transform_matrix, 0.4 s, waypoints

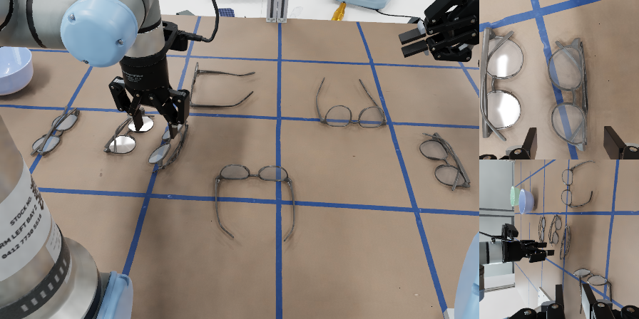R 462 -192 245, -1 89 -45, 6 -45 -89, 20. L 412 235 75, 1 0 -100, -23 -97 0, 66. Camera -134 47 572, 69 4 -72, 6 -100 1
right matrix: 0.998 0.059 -0.006 0.462 0.032 -0.453 0.891 -0.192 0.050 -0.889 -0.455 0.245; gripper: 0.020
left matrix: 0.973 -0.229 0.006 0.412 -0.229 -0.974 0.002 0.235 0.005 -0.003 -1.000 0.075; gripper: 0.066

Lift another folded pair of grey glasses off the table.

left matrix: 0.973 -0.230 0.003 0.410 -0.230 -0.973 0.002 0.231 0.002 -0.003 -1.000 0.012
